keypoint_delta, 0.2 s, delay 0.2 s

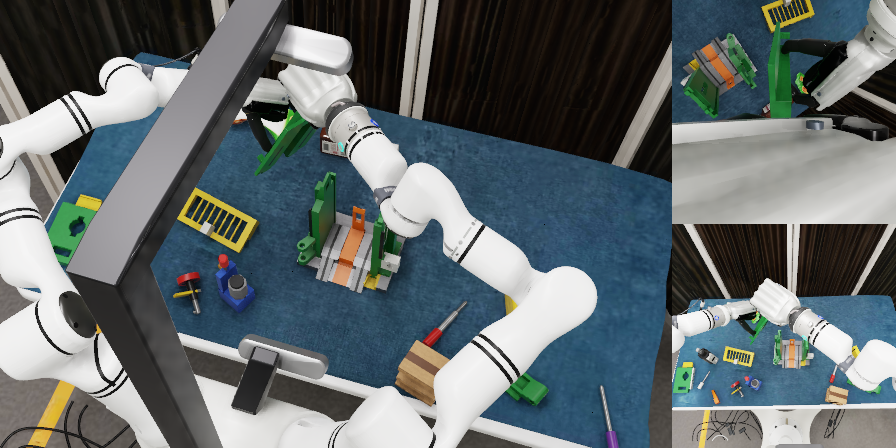R -43 1053 812, -17 94 28, -62 -33 71, 30, tips -14 78 139, -26 124 139, -27 81 80, -45 84 77, -63 89 72. L -88 1192 841, 35 75 -56, 70 18 69, 38, tips 12 74 141, 25 129 140, 30 85 81, 49 88 78, 67 93 74. Camera 1502, 0 87 50, 100 0 0

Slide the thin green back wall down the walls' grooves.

R501507501505502498497496507t500501500i500499500 L500500500485496485515504514t500499500i500500500
